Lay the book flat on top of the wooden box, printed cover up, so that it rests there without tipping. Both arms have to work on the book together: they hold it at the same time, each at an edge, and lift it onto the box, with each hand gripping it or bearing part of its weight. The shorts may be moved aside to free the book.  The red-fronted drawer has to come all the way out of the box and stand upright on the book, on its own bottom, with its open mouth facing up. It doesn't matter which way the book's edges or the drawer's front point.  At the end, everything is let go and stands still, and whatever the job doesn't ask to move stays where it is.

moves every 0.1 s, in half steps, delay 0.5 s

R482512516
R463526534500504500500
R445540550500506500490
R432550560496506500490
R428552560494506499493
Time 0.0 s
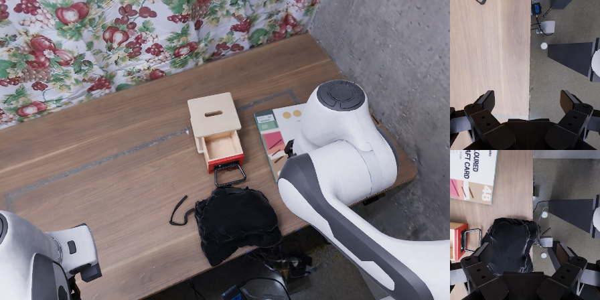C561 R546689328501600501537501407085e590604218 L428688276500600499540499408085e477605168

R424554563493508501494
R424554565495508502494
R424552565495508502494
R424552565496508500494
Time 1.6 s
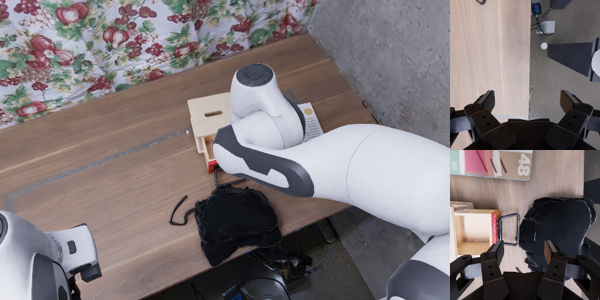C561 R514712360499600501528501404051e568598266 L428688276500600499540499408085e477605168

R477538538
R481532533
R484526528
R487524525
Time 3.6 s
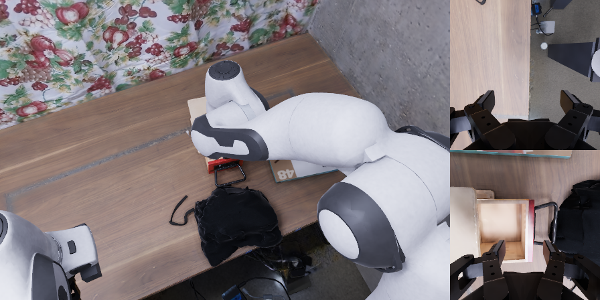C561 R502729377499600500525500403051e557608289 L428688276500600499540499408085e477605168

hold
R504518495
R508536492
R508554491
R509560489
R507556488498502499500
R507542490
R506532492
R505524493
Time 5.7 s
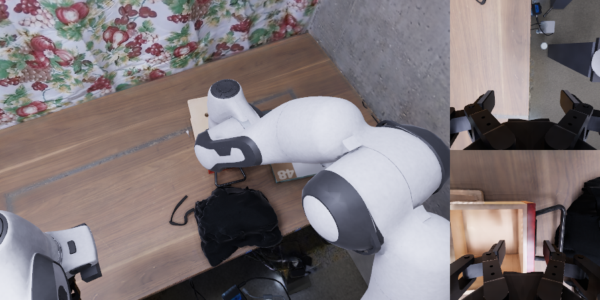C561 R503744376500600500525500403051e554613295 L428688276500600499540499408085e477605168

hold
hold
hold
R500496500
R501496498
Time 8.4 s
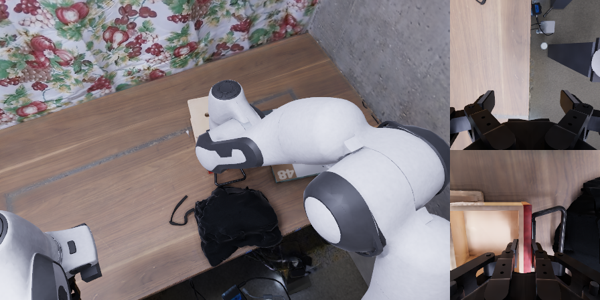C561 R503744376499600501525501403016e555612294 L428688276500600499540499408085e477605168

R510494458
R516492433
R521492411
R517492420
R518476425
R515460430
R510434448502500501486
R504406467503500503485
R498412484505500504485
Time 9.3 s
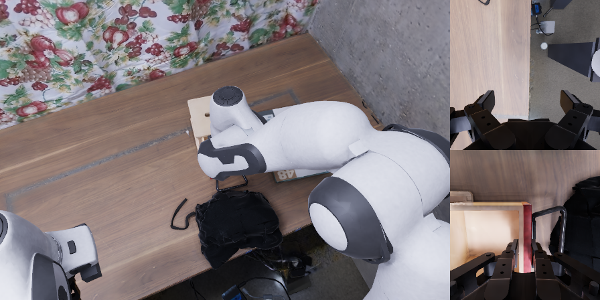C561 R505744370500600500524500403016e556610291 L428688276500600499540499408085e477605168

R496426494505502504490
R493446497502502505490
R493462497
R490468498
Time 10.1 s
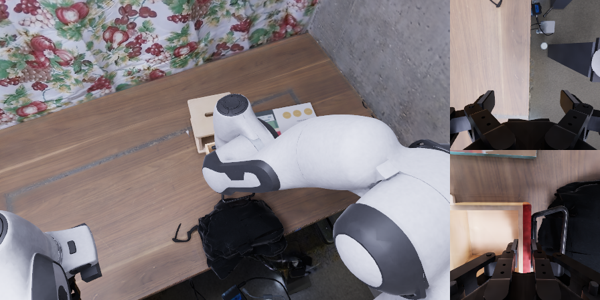C561 R509737359502600499525499403015e560604281 L428688276500600499540499408085e477605168

R499494502
hold
R502508501
R501508503
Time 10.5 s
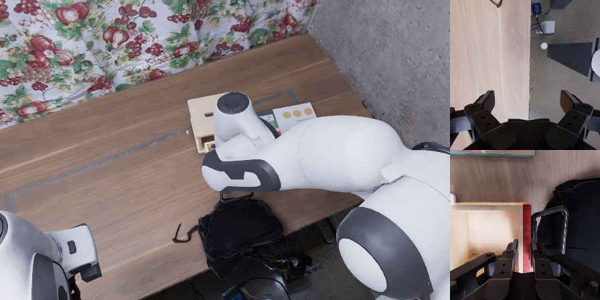C561 R508734358500600500524499403015e561603279 L428688276500600499540499408085e477605168

R501508503
R501506503
R500506504
R500506504
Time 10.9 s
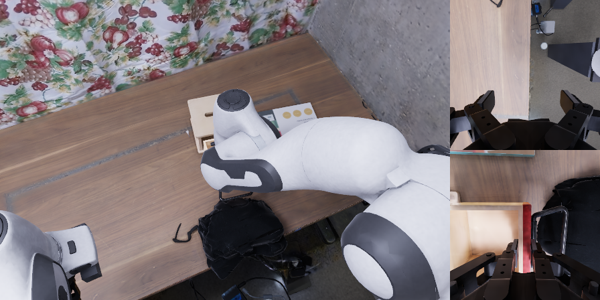C561 R507732358500600500524500403015e561602278 L428688276500600499540499408085e477605168

R500504504
R498504504
R498502505
R496500505
R496498505
R496498505
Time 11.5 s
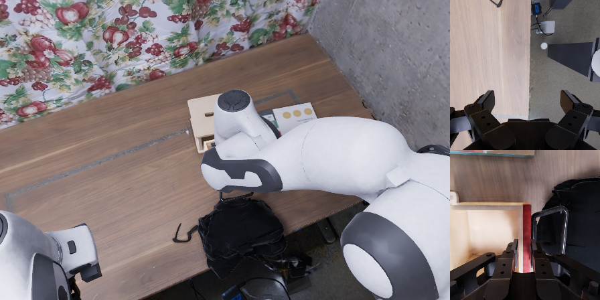C561 R508733358500600499525499403015e561602278 L428688276500600499540499408085e477605168

R521500511502494501490 L523510517501494498500
R547500516502486501490 L545520533503488499500
R576502520502480501490 L566530549503482497500
R594504519502478501490 L580538557502480495500
R595502513502480501490 L575542553502480495500
R596498509502478501490 L573544552502480495500
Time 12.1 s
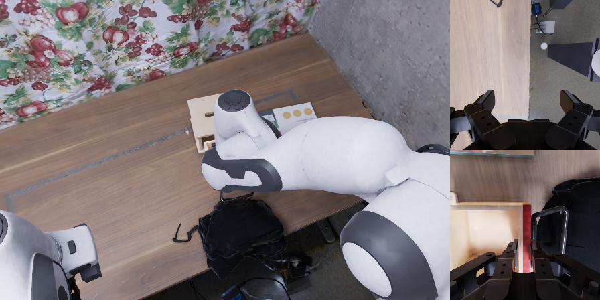C561 R508733358500600499525499403015e562603279 L428688276500600499540499408085e477605168

R594494504502476501490 L572544551502480495500
R592490503502476501490 L571542548502480495500
R594490504504476502490 L572542549502478495500
R594490504504476502490 L574544550503478493500
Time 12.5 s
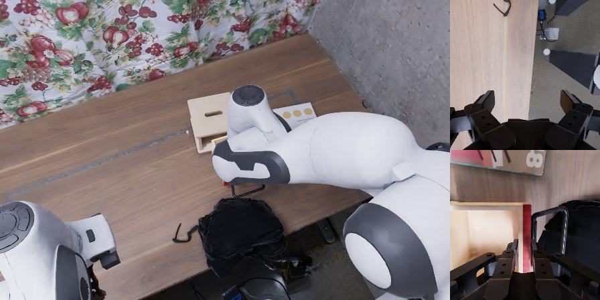C561 R517734363500600499534499406015e563603279 L436690282500600501546501411085e477604170

R592490503504476502490 L572542549503478493500
R593490508502474501490 L572542551503478493500
R591490511502472501490 L573542552501478494500
R587492516502472501490 L572540551501480494500
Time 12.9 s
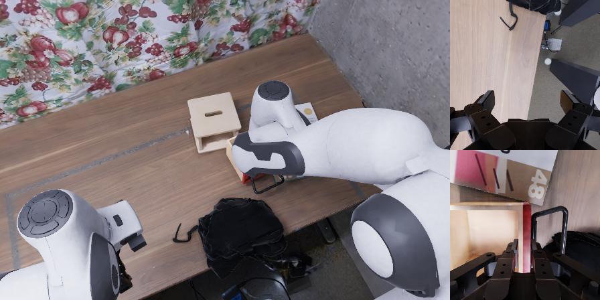C561 R531735366500600498545498411015e566602280 L446695289501600503554502416085e476602174

R579492528502472501490 L574538554501480492500
R573492543502474501490 L576536560501478492500
R564492554502476501490 L575534559501478492500
R556498566502474501490 L576536560501480492500
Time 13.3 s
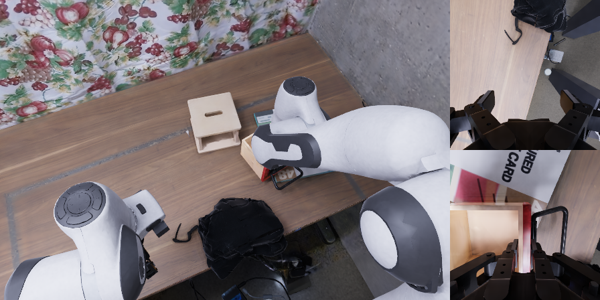C561 R545735370500600499556499417015e570602280 L456699295503600505562502422085e475600180

R552502575500474500490 L578536560501480492500
R547506577498474499490 L576536560501480492500
R546512579496474498490 L580538561501478492500
R545516581494472499490 L584540563502476490500
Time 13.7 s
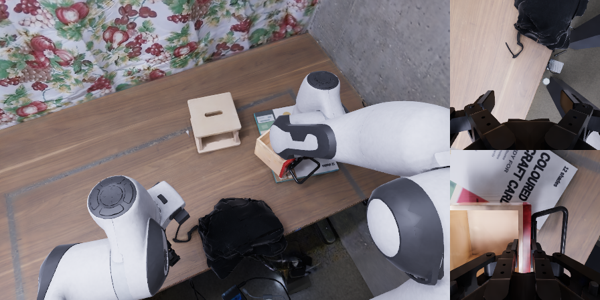C561 R559734376500600500569500427015e573602282 L466705302504600507570503429085e474598187

R541516570494476499490 L575538557501478492500
R527528549494484499490 L572538555501480492500
R514536528496492500490 L564534552501482494500
R501540512496496500490 L555532548501484494500
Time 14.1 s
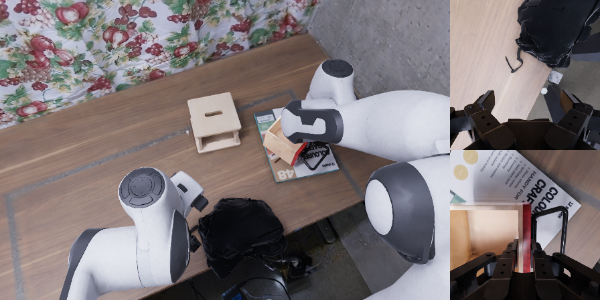C561 R566734385500600502577502436015e574605287 L475708309504599509575503434085e474597194

R498538504 L546528544500486496500
R498526505 L533524534499490497500
R498514505 L527520529499492497500
R497504507 L523518527501492498500
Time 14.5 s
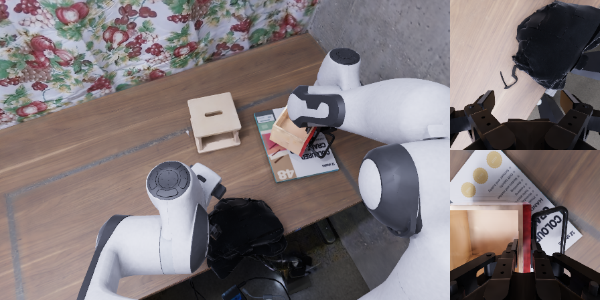C561 R573737396500600502584501445015e575609295 L487713316507599512582502443085e472597204

R498504505 L522516525500492500500
R498504504 L520516524500494500500
R498504504 L521516522
R498504504 L519516521501494498500
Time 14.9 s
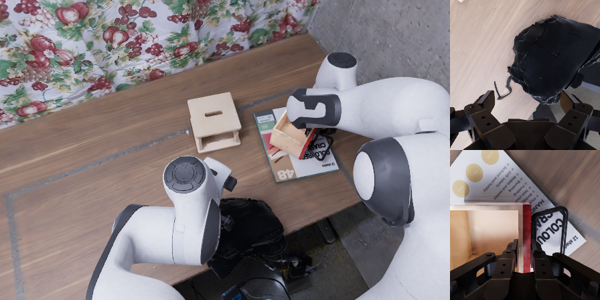C561 R573741396500600500584500446015e575611298 L492715320508599513585500447085e471597210

R498504504 L519516521501494498500
R499504502 L514514517
L511512516
L508510512
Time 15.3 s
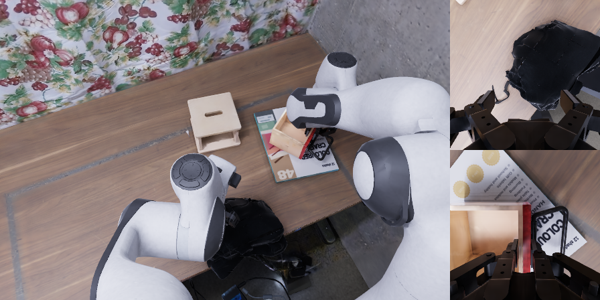C561 R573741396500600500584500446015e575612299 L494716322508599513586500449085e470597213

L506510511
L504510511
L504508511
L505508509
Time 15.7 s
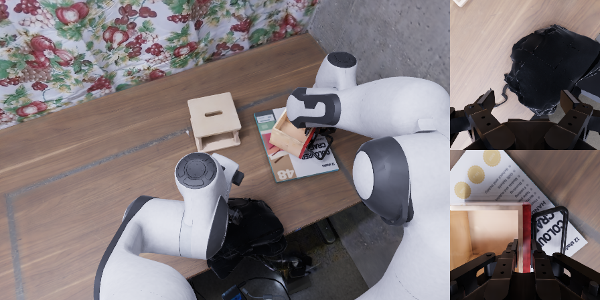C561 R573741396500600500584500446015e575612299 L496717324508599514587500451085e470598215

L502506505
L500504504
hold
hold
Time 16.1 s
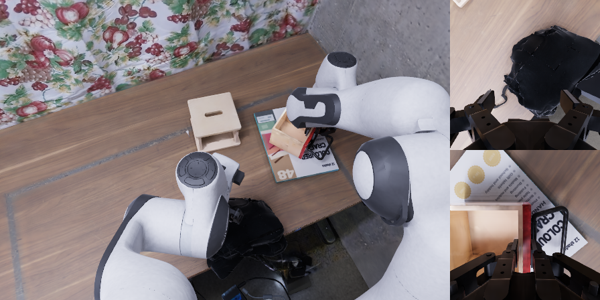C561 R573741396500600500584500446015e575612299 L497718324508599514587500451085e470598216

hold
hold
hold
hold
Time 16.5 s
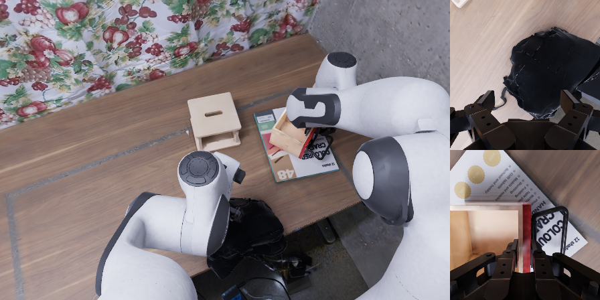C561 R573741396500600500584500446015e575612299 L497719325508599514587499452085e469598218

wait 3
R498502499498500499528 L523508512
R498502499498500499528 L547518527
R500486500498500499530 L569528541
R501466498498500499521 L585538550
R503444497500502500512 L591544557
R505442493 L571540547496500494500
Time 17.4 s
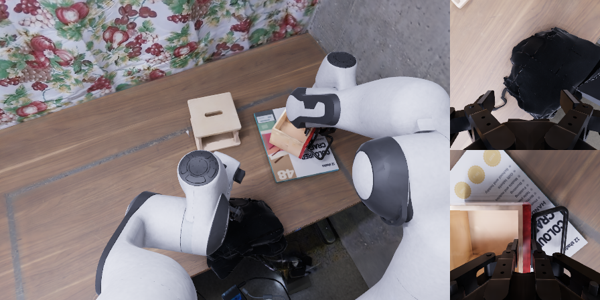C561 R573741396500600500584500446015e575612299 L497719326508599514587500452085e469598219

R506430496 L571540547495500496500
R508420497 L571540548
R507410503494502499500 L577542553
R509418500494502499500 L565538546
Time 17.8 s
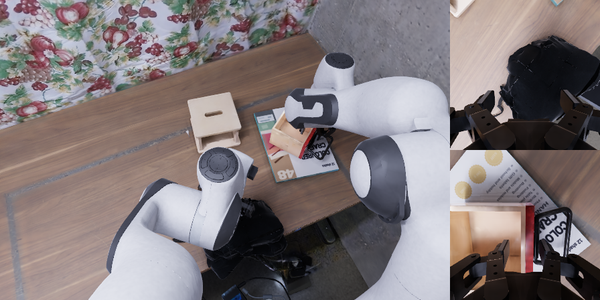C561 R572742398500600501584501446045e574612300 L507721331506599515587502451085e468600226

R512438516493500501515 L567542547
R516458533493500501515 L565544550
R520474550491500500512 L570546555
R519484547491500500500 L559542545
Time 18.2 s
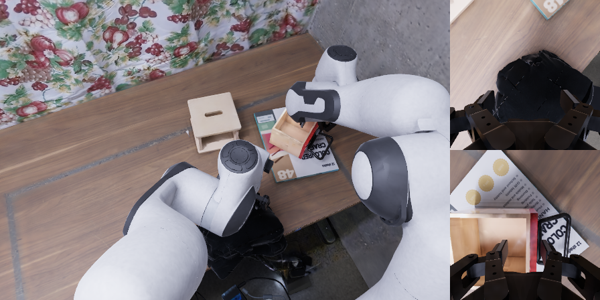C561 R572736401500600502584501446044e575612299 L517725337507599515587501451085e466605237

R521492557490502502509 L557548549
R523496562490502502509 L556552553
R523494571490500502507 L559558561
R522490560493500501500 L550550550
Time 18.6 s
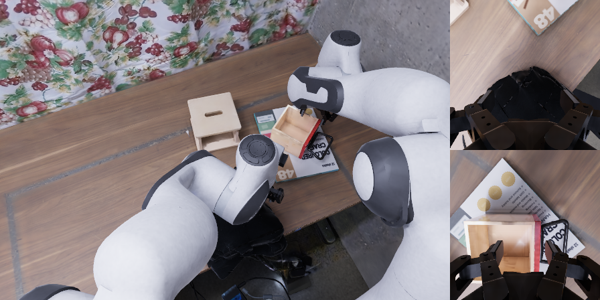C561 R573730406499600502584502446060e575613300 L527730343509598516587500451085e468610247

R521490566492500503510 L547558553
R522490571492500503510 L542564558
R524490580492500503509 L541570566
R521486562492502503500 L531558553
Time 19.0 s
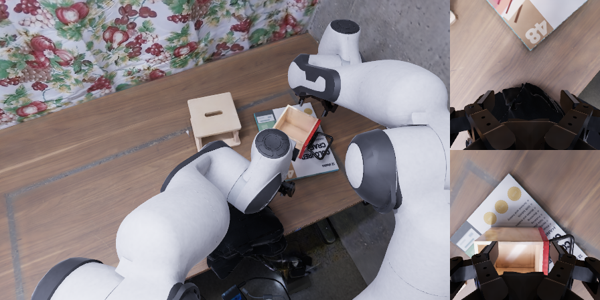C561 R575732416499600500584501446068e575618307 L535735349509598515587499452085e471617255

R521502562492502503507 L531556549
R520516563492502503507 L528552545
R521520562492500503505 L527544542
R518534545495500502500 L520532533
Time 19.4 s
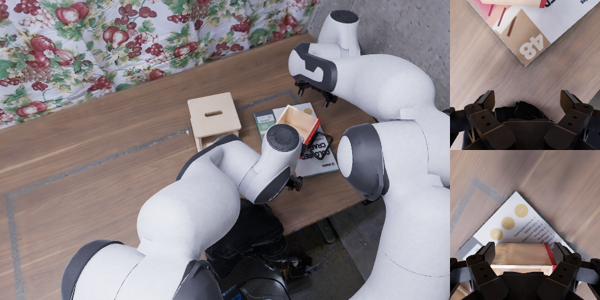C561 R576733426498600499584501446078e575627314 L542743356510598515588499452085e475626263

R516540529 L515522522
R514536513495502502500 L508512512
R512526507 L503508508499502506500
R512506507 L500504504499502506500
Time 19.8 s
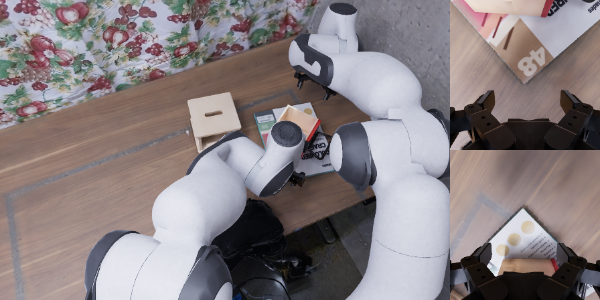C561 R578738435498600498584500446085e576637321 L545750362510599514588498452085e478634268

R512498507 L503504503
R512492507 L504504502
R513490506 L502504501
R513490506
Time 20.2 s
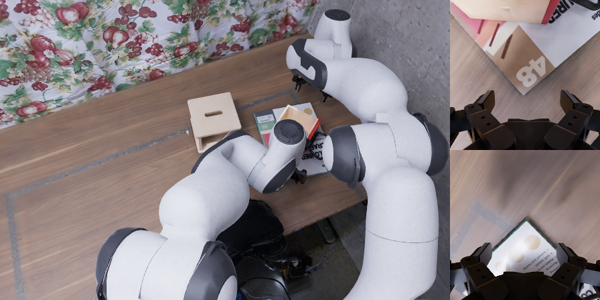C561 R578747438498600496585499447085e576646326 L547752364510599514588498452085e479637270

R514492504
R513492506
R513492506
R511486505
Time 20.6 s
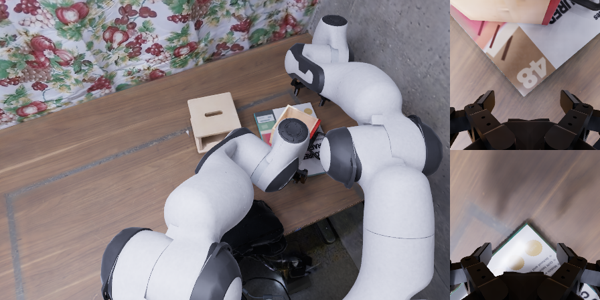C561 R578752438499600495585499447085e576650327 L547752365508599514587500452085e481638270

R511480505
R511474505
R511470505
R511470505
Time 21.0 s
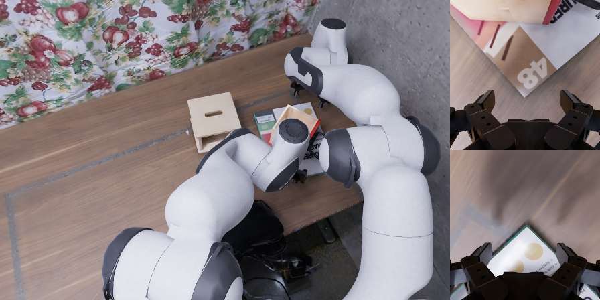C561 R578755438499600495585498447085e576651328 L547753365507599514588500452085e481638271

R510474502
R508480497
R504486491
R499490488
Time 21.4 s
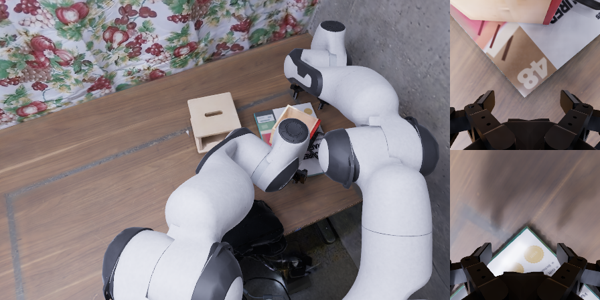C561 R578756438499600495585499447085e577652328 L547753365507599514588500452085e481638271

R497492488
R498496490
R501498492
R503502493
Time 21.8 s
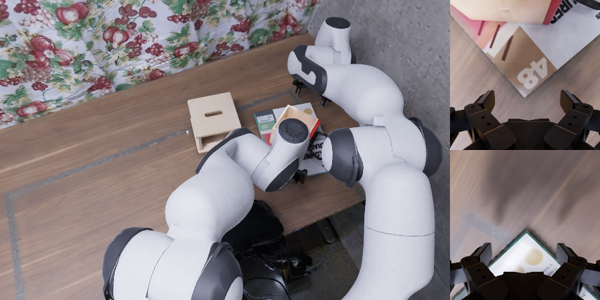C561 R580754440497600497584501445085e578652328 L547753365507599514588500452085e481638271

R504502495
R504502495
R503500497
hold
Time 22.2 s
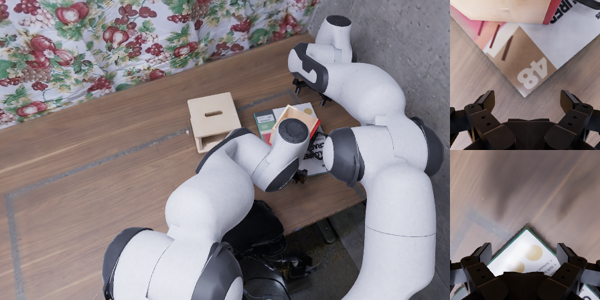C561 R579752439496600496584501446085e578651328 L547753365507599514587500451085e481638271

hold
hold
hold
hold
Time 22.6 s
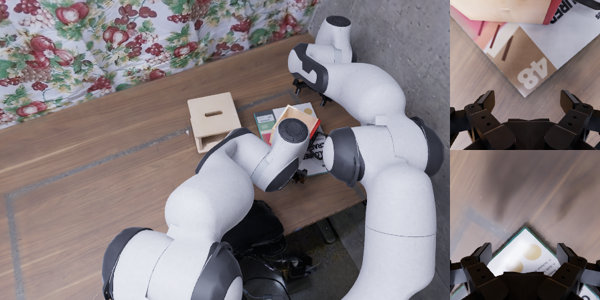C561 R580753439497600495584500446085e578651328 L547752365507599514587500451085e481638271

hold
R500516504 L500514500
R502528505 L503526503
R501528507 L503526503
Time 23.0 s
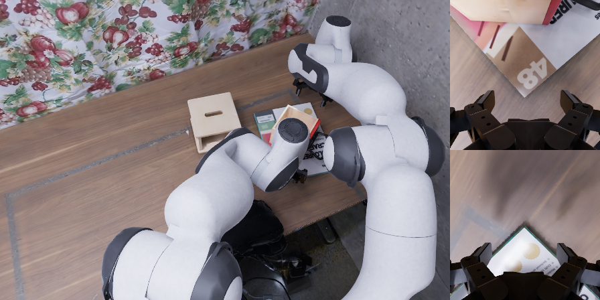C561 R580752438497600495584500446085e578650328 L547752365508599514587500451085e481639271

R502534510 L505534504
R503538514 L505536509
R503540514 L506536511
R503534514 L505530513
R502532516 L504528517
R502530516 L504526517
R502532516 L505528519
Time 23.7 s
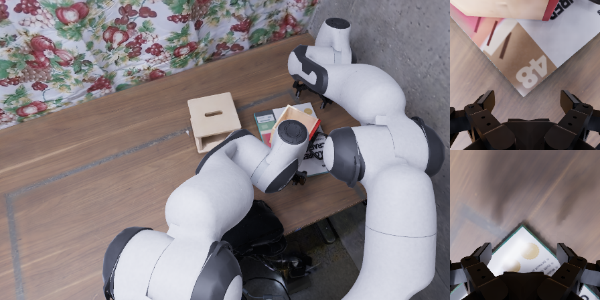C561 R580755437497600494584499446085e578651328 L547755364508599512587499451085e481640271

R502534516 L505530519
R502532516 L506528520
R501526518 L506522520
R501520518 L506516520
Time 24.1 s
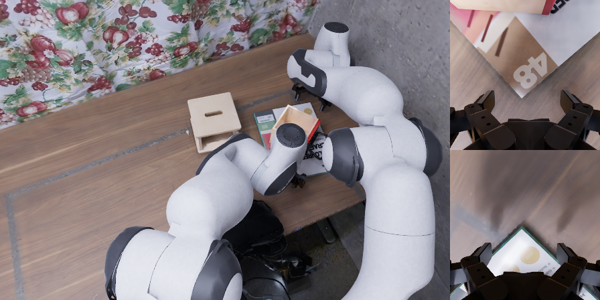C561 R580758437497600494584499446085e578652328 L547758364508599512587499451085e481641272

R501516518 L506512520
R501514518 L506510520
R501514518 L506510516
R501514518 L504510511
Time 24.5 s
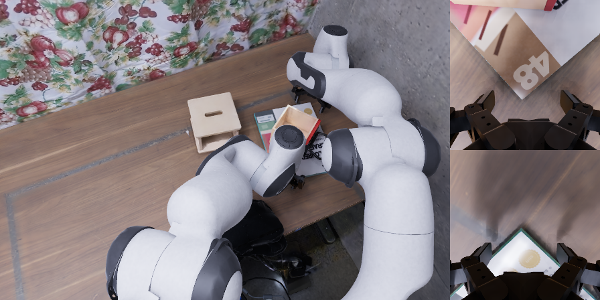C561 R580761437497600494584499446085e578653329 L547761364509599511588498452085e481642273

R500510515 L501506507
R500506511 L498502504
R501502507 L497500503
hold
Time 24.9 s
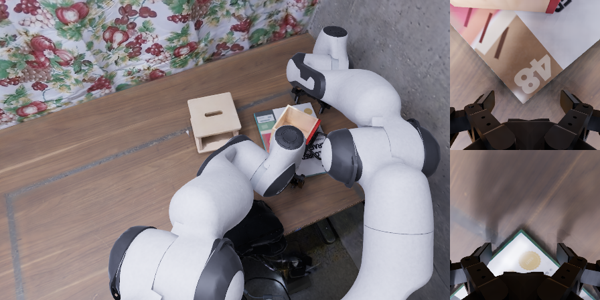C561 R580761437497600494584499446085e578654329 L548761365508599513587499452085e482644273

hold
hold
R502498496
R500498496
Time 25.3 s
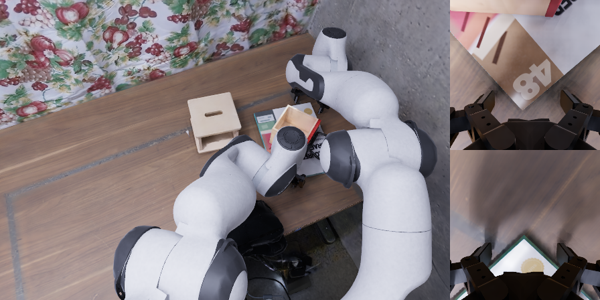C561 R580763439497600495584500446085e578656330 L548763366508599514587500451085e483645273

R500498496
R500498496 L499498497
R500498496
R500498496
